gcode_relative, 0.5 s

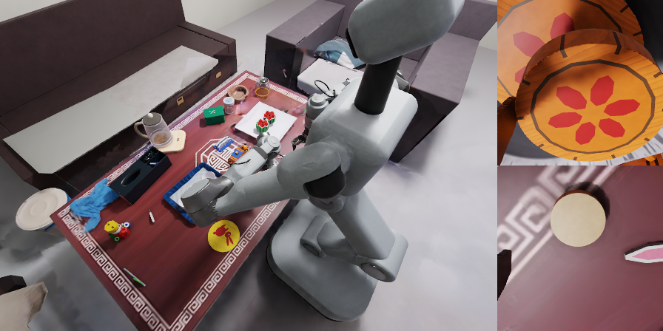R 195 -208 108, 3 3 -100, 70 71 4, 99. L 296 47 80, 22 -11 -97, 46 89 0, 82. Camera -49 535 1035, 36 -43 -83, -76 -65 0

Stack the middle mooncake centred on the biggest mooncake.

T1 G91 G1 X-2.8 Y-7.0 Z-2.4 A-0.9 B0.8 C-0.4 S100.2
T2 G91 G1 X-4.0 Y-13.0 Z-13.5 A-0.2 B0.0 C-1.7 S67.8
